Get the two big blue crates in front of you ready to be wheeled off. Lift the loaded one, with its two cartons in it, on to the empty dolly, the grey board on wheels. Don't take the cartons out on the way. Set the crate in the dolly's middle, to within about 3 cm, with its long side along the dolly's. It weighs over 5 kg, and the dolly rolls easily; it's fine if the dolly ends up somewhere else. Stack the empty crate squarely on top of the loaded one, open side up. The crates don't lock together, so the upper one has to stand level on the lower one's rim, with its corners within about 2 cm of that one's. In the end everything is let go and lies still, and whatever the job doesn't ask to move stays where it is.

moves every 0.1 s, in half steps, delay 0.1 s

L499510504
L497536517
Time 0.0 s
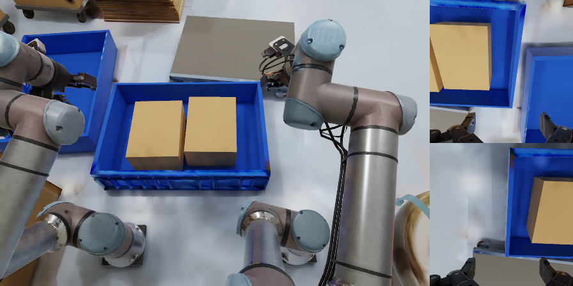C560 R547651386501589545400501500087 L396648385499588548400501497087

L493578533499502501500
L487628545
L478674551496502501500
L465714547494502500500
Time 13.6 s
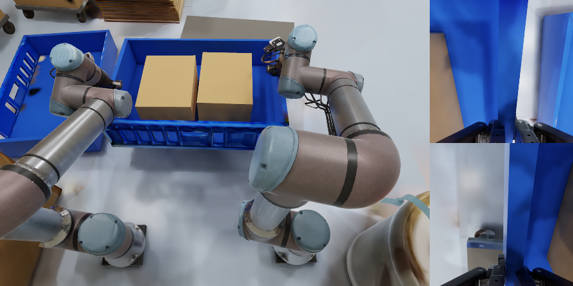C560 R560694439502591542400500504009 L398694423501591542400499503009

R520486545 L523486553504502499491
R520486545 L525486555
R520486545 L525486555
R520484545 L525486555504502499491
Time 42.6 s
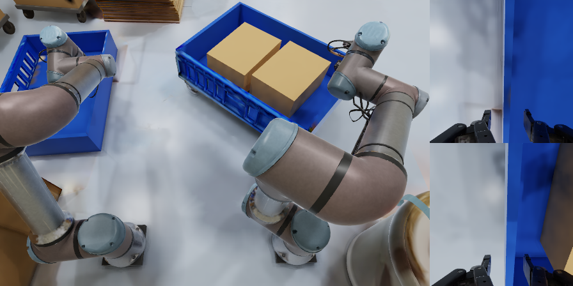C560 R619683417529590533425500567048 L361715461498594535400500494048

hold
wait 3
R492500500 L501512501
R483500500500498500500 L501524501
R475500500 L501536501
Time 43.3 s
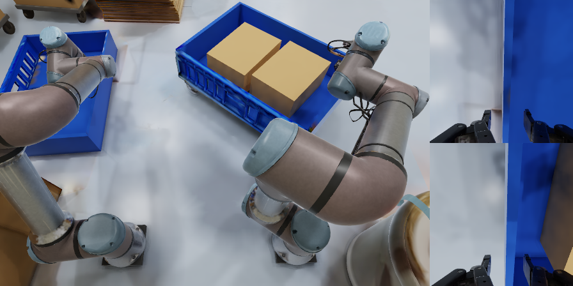C560 R619682418529590533425500567048 L361715461498594535400500493048

R467500499500496500500 L500546500
R463502498 L500550500
R463502498500494500500 L500552500
R462502496 L500552500
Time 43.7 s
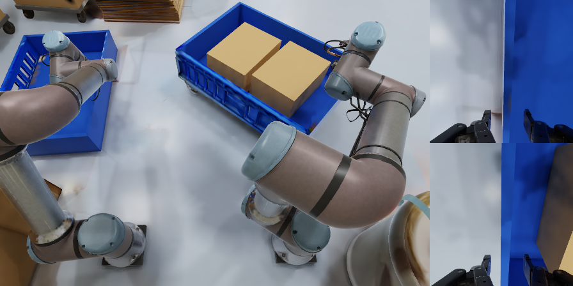C560 R615682418528590533424500565048 L361720461498594535400500493048

R460502498 L500554500
R467502499499496499500 L500544500
R467502499 L500538500
R466502498499496499500 L500532500
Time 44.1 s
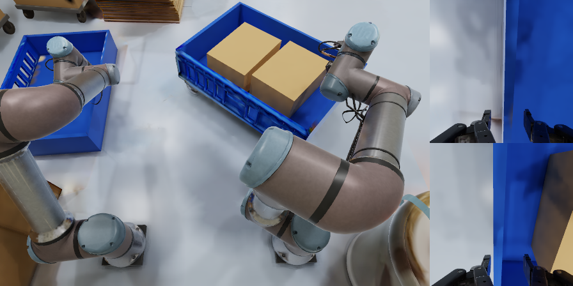C560 R611682418528590534423500564048 L361726462498594535400500493048

R465502496500494500500 L500526500
R462502496 L500522500
R462502496 L500514500499500501460
R460502498499494501500 L500510500499500501460
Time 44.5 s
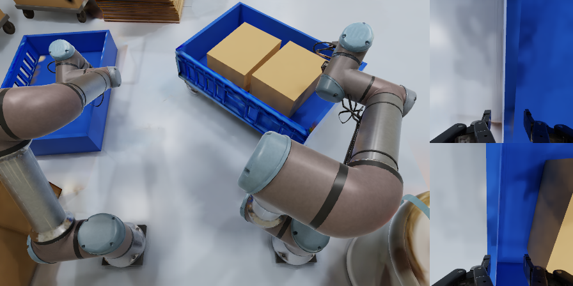C560 R607682417528590534422500562048 L361728462498594535400500493048

R460502498 L500506500499500501460
R460504498 L500502500
R460504498499494501500 L503502500500500500469
R460502498 L501500499499500499485
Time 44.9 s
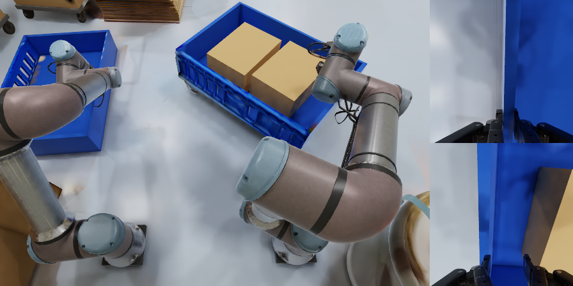C560 R602682417527590534421500561048 L361729462498594535400500493013

R460502498 L500498500499500499487
R460502498500494500500 L501496499499500499487
R460502498 L501494499499500499487
R460502498 L503492500
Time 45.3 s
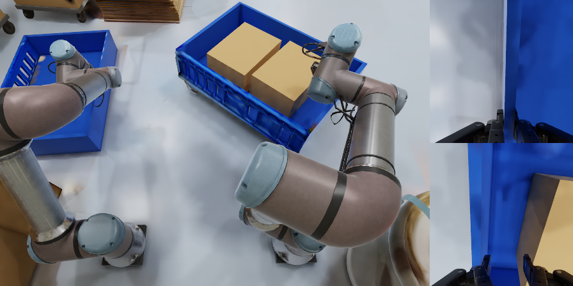C560 R598682417526590535419500559048 L361729461498594534400500493013

R460502498500494500500 L503486500500500497490
R460502498 L503482500
R460502498 L514482500
R459502496500494500500 L525482500
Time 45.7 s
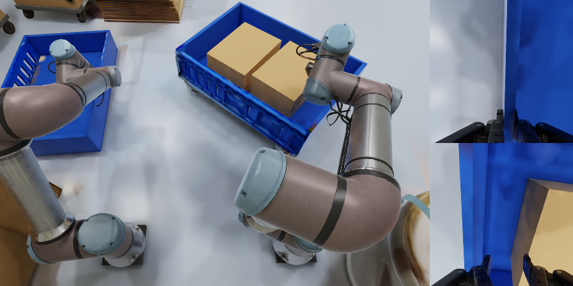C560 R593682417525590536418500557048 L361729461499594533400501493013

R459502496 L534484499
R459502496 L545488499
R459502499497496500500 L548492496
R459502499497496500500 L549492498
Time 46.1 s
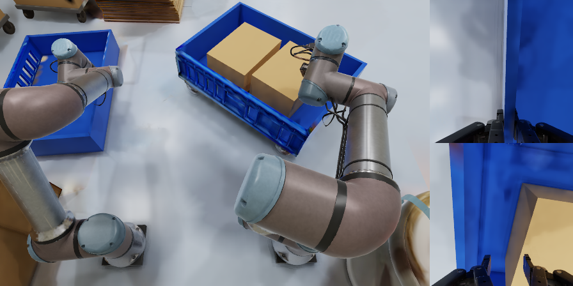C560 R588682417524590536417500556048 L365728461499594533400501493013

R459502499497494500500 L549492498
R462500499 L549490498
R462500499 L549490498
R462500499500494500500 L549490498
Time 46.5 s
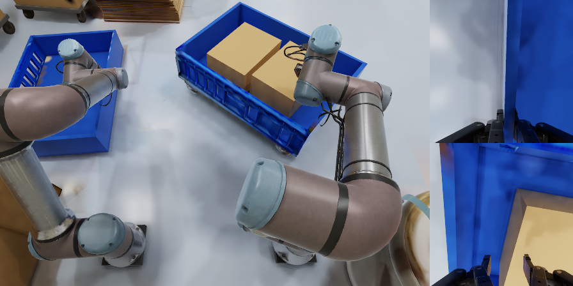C560 R583683417523590536416501554048 L371728460499594533400501493013

R460500498 L549490498
R460500498 L551492499
R459502496500494500500 L551492499
R459502496 L551492499
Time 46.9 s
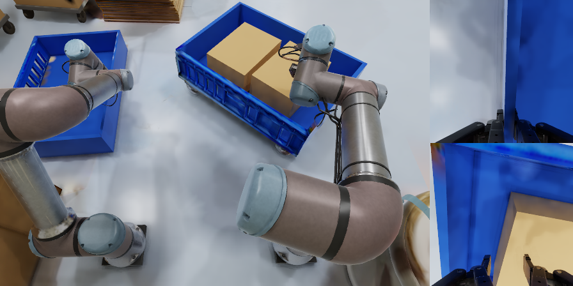C560 R579682417523590536415500552048 L377728459499594533400501493013

R460502498 L551492499
R462502496500496500500 L549492498
R462502496500496500500 L549492498
R462502496500494500500 L549490498
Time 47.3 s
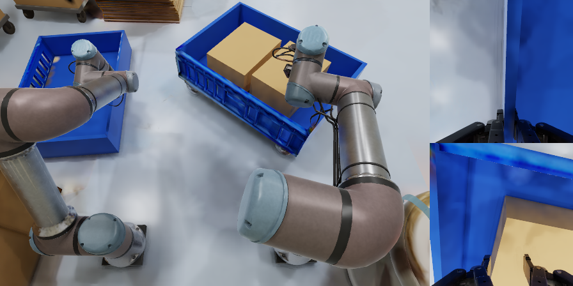C560 R574682417522590537414500550048 L383728459499594533400501493013

R460502498 L549490498
R460502498499494501500 L549490498
R460502498 L551492496
R460502498499494501500 L551492496
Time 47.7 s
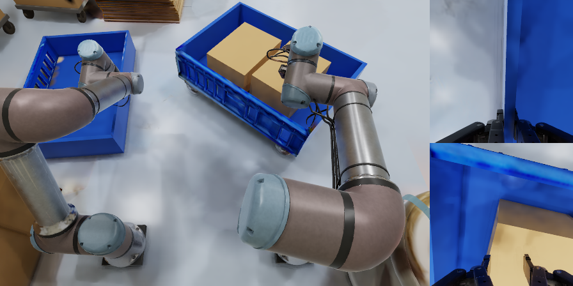C560 R570683417521590537413500548048 L389728458499594533400501493013

R460502498 L552492498
R462502499 L549492498
R462502499500496500500 L549492498
R462500499499496499500 L549492498
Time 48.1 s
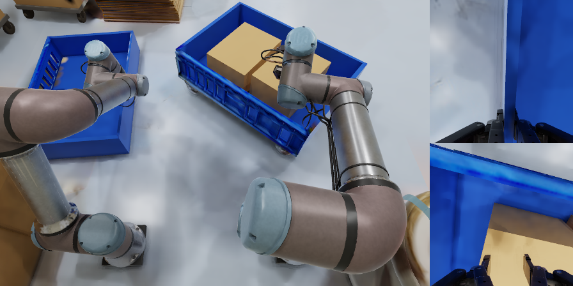C560 R565683417520591538412500547048 L395728457499594533400501493013

R462500499499494499500 L549492498
R460500498 L551492499
R459502499 L551492499
R459502499500494500500 L551492499
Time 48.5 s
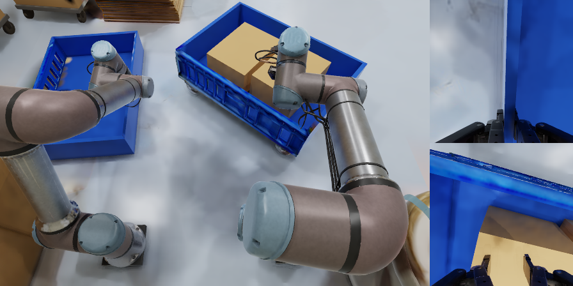C560 R560683417520591538411501545048 L401728457499594533400501493013

R462502499 L549490498
R462502499 L549490498
R462500499500494500500 L551492496
R462500499 L551492496
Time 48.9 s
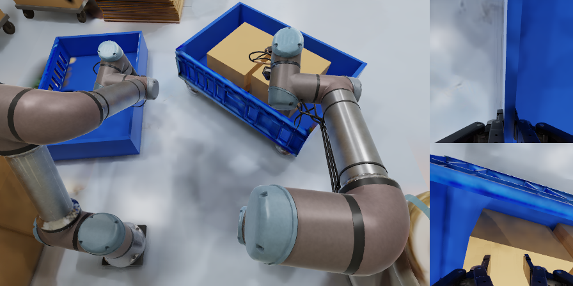C560 R556683416519591538410501543048 L406728456499594533400501493013

R460500501 L551492496
R460500501500496500500 L552492498
R460502501499496501500 L552492498
R462502499499494501500 L549492498
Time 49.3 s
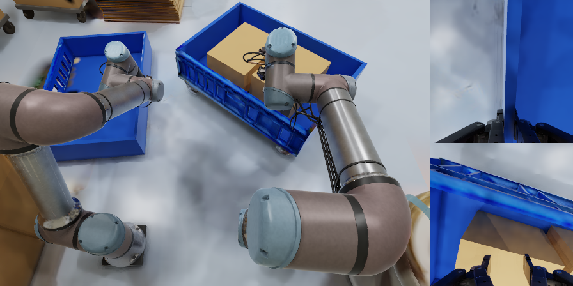C560 R551683416518591538409501541048 L412728456499594533400501493013

R462502499 L549492498
R462502499 L549492498
R460502498500494500500 L551494496
R460502498 L551494496
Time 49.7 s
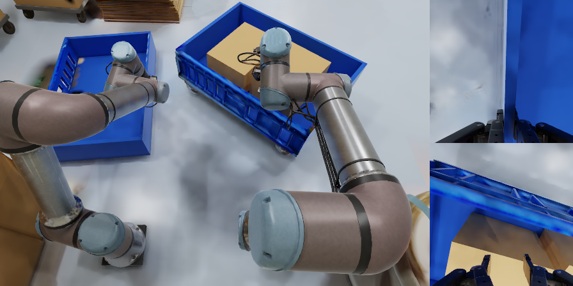C560 R547683416517591538408500539048 L418728455499594533400501493013

R460500498 L551494496
R460500501500494500500 L551494496
R462500499 L551492496
R462500499 L551492496
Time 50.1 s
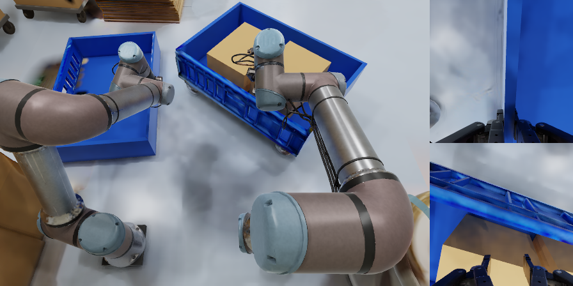C560 R542683416516591539407500537048 L424728455499594533400501493013

R462502499499494499500 L551492496
R462502499 L551492496
R462502499 L551492496
R459502499500494500500 L551492496
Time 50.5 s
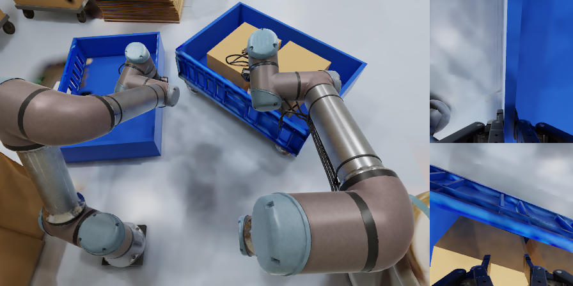C560 R537683416515591539406501535048 L430728454499594533400501493013

R459500499 L551492496
R462500499 L549492498
R462500499500496500500 L542498499
R462500499500496500500 L535502501501500501490
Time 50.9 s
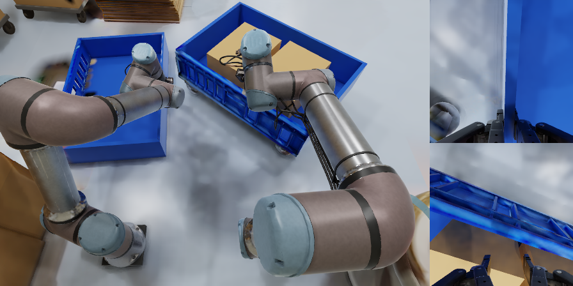C560 R533683416515591539406501533048 L436728453498594533400501493013

R462502499499494501500 L527504501
R462502499 L520506503
R462502499499494501500 L514502503501500501535
R459502499 L510500504501500501535
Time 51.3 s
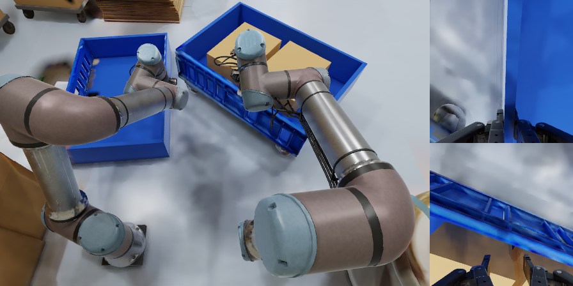C560 R528683416513591539405501531048 L439729453498594533400500493013

R459502499500494500500 L507498504503500500535
R459502499 L506496503503500500535
R470496499 L501486501500500500522
R480492500 L500478500500500500506
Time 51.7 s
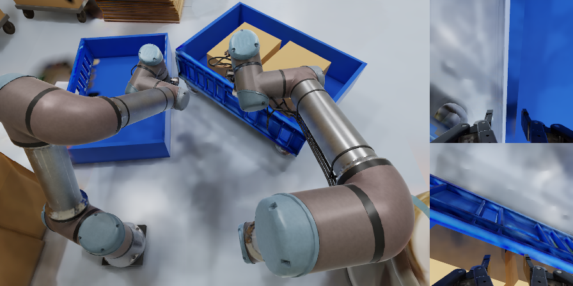C560 R524683416512591539404500529048 L439729453498594534400500493048

R489488500 L500470500
R494486500 L501462501
R497486500 L501462501
R499486499 L501464501
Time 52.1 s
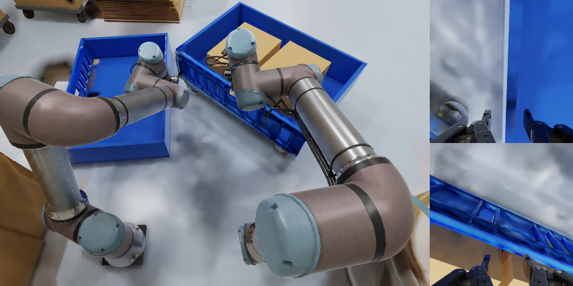C560 R522681416512591540404500529048 L439726453497594534400500493048

R499488499 L500468500
R499488499 L500470500
R499488499 L500472500
R500490500 L500474500
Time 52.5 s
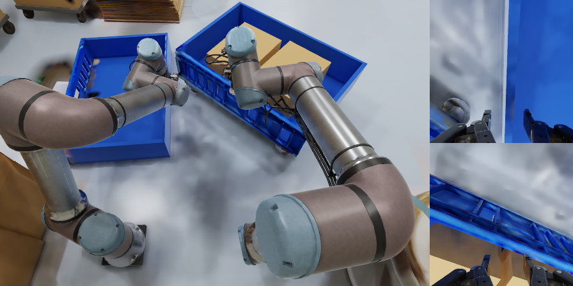C560 R522680416512591540404501529048 L439722453497594534400500493048

R500490500 L501476501
R500490500 L501476501
R500492500 L500478503
R501492499 L501480501
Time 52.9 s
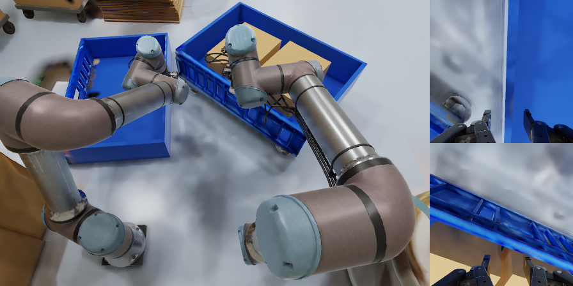C560 R522679416512591540404501529048 L439720453497594534400500493048

R501492499 L499482501
R501494499 L500482500
R500494500 L500484500
R500494500 L500484500
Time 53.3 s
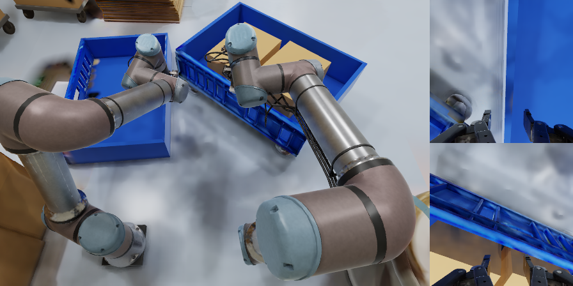C560 R522678416512591540404500529048 L439718453497594534400500493048

R500494500 L500486500
R500494500 L500486500
R500496500 L499486501
R500496500 L500486503
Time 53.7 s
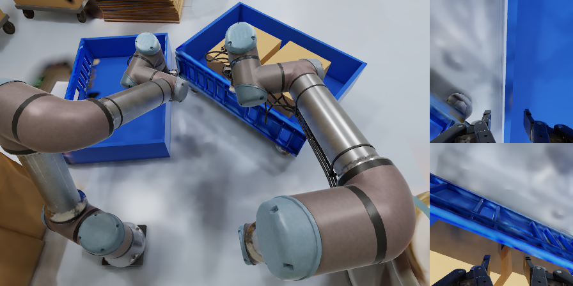C560 R522678416512591540404501529048 L439717453497594534400500493048

R501496499 L500488503
R500496497 L500488503
R500496497 L500488500
R500496500 L500486500
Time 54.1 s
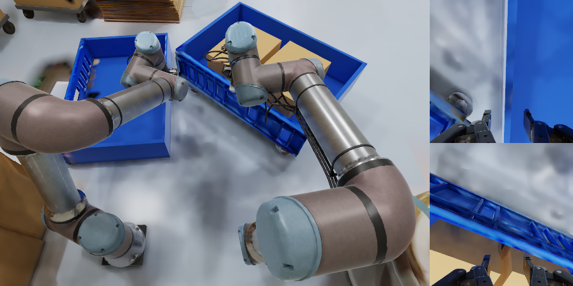C560 R522677416512591540404500529048 L440716453497594534400500493048

R500496500 L500488500
L500490500
L500492500
L500492500
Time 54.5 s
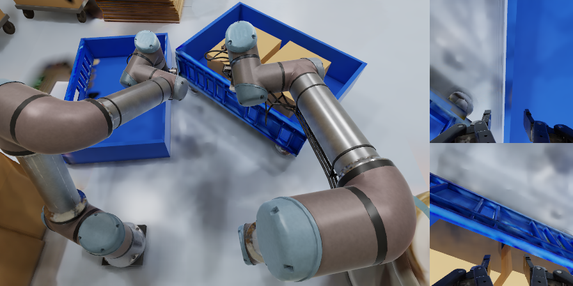C560 R522677416512591540404501529048 L439715453497594534400500493048

L500494500
L500496500
hold
hold
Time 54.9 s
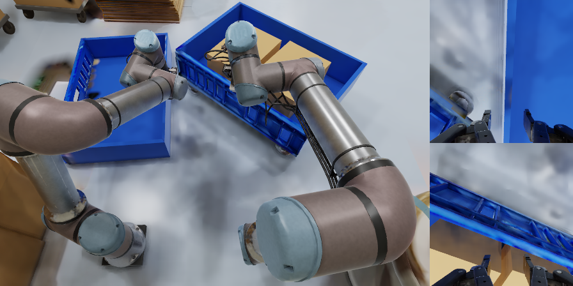C560 R522677416512591540404500529048 L439715453497594534400500493048

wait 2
L494500509
L482498527
L460494556
L429492590497500500500
L394488623
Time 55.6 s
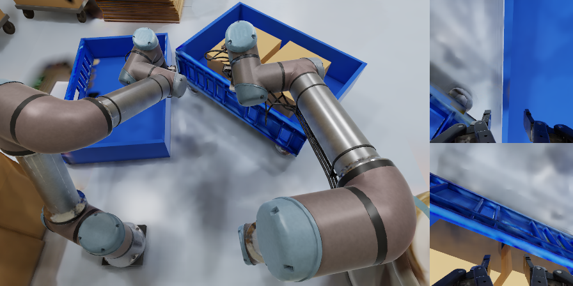C560 R522677416512591540404500529048 L437714457498594534400500493048

L355488652496500501500
L314488671494500500500
L345492634
L314496637
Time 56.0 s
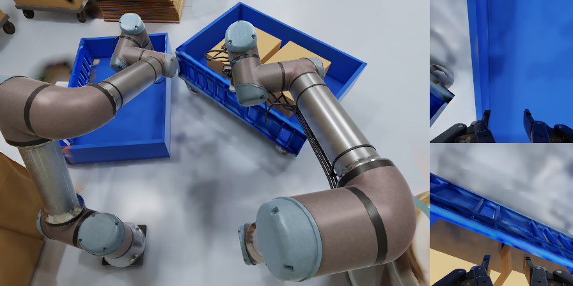C560 R522677416512591540404500529048 L420711476498594533400500493048

L281500636496500501500
L319502606
L281506608
L248510601
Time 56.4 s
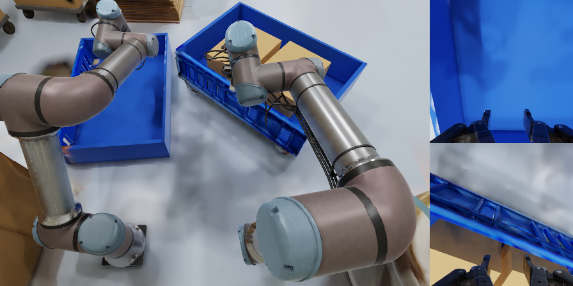C560 R522677416512591540404500529048 L397711490497595532400499493048

L295510577
L262514570
L245518556499500499500
L294516540
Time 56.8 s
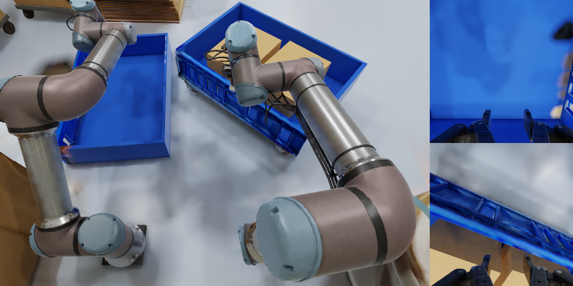C560 R522677416512591540404500529048 L370711501497595531400499493048

L277518529
L278522516
L279522506
L299522497
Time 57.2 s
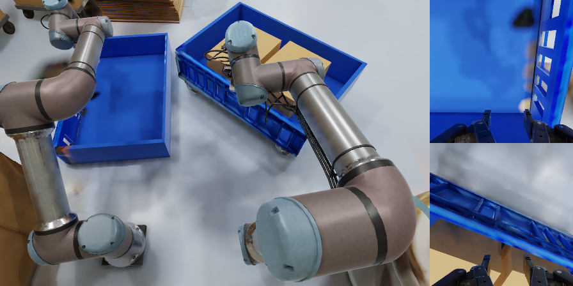C560 R522677416512591540404500529048 L343713504498595531400500493048

L344520494
L397516492
L439512494
L467510496
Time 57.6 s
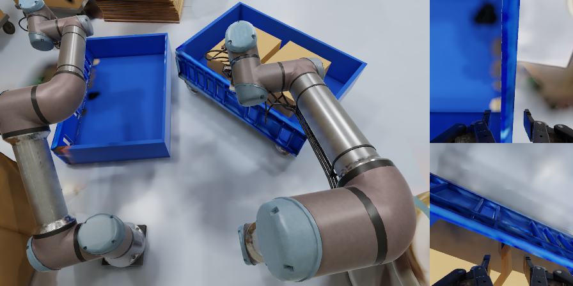C560 R522677416512591540404500529048 L326714504498595531400500493048

L484508499
L493508499
L496508499
L499508499
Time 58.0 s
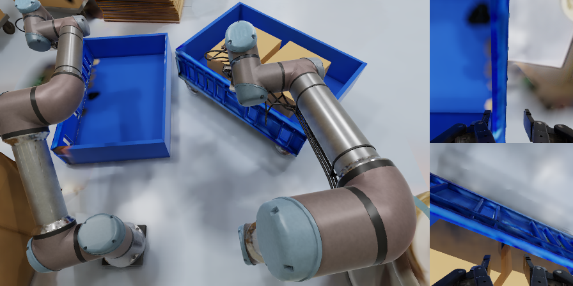C560 R522677416512591540404500529048 L324715504498595531400500493048

L499506499
hold
hold
hold
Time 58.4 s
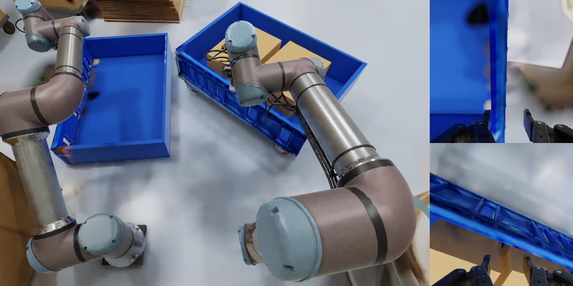C560 R522677416512591540404500529048 L324716503498595531400500493048

hold
R480506506500496500500
R427526524497490500500
R348558542497478500500
R255596552499468501500
R283586543499472501500
R222620528499466501500
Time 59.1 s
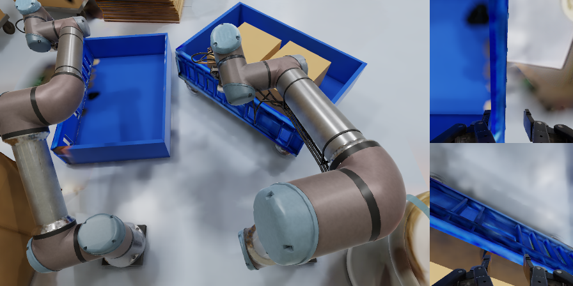C560 R503684421508591540402501520048 L324716503498595531400500493048

R288594515499474501500
R238624491499468501500
R300596487499476501500
R262622464499472501500
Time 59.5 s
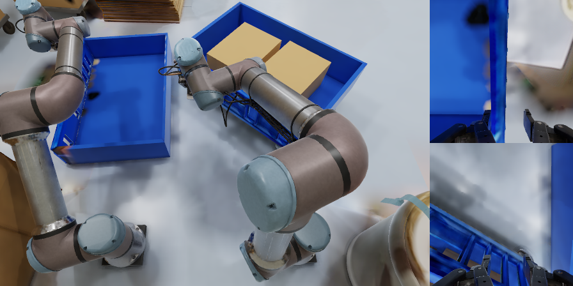C560 R475697422503592540400500507048 L324716503498595531400500493048

R320594467499478501500
R307606452499476501500
R337592453500480500500
R378570462500486500500
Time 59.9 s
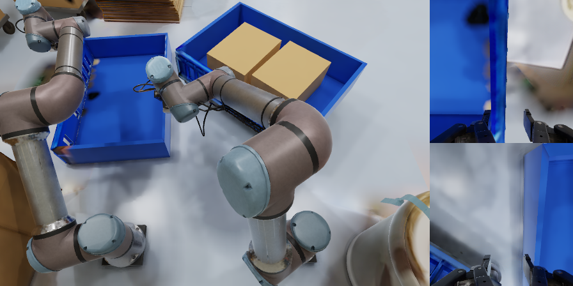C560 R451709418499592539400500497048 L324716503498595531400500493048

R422546474500492500500
R456526485
R479512493
R489506497
